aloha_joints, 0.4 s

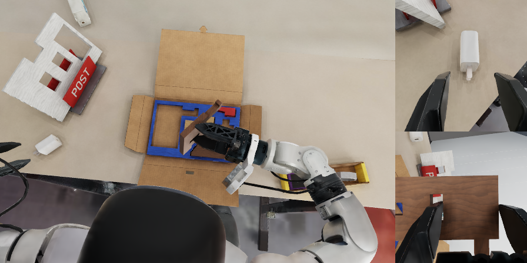R joints -40 -56 42 0 -30 -52 -13, 236 5 158, 11 99 4, 9 -5 99, 55. L joints 14 78 1 61 -61 -30 -92, 141 400 63, 57 -50 -65, -66 -75 0, 42. Camera 83 -21 684, 29 6 -96, 19 -98 0
[0.251, 1.367, 0.012, 1.064, -1.060, -0.527, -1.607, 0.53, -0.698, -0.983, 0.738, -0.007, -0.520, -0.912, -0.232, 0.68]

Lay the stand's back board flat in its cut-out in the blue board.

[0.251, 1.367, 0.012, 1.064, -1.060, -0.527, -1.607, 0.52, -0.743, -1.009, 0.838, -0.137, -0.239, -0.668, 0.059, 0.40]
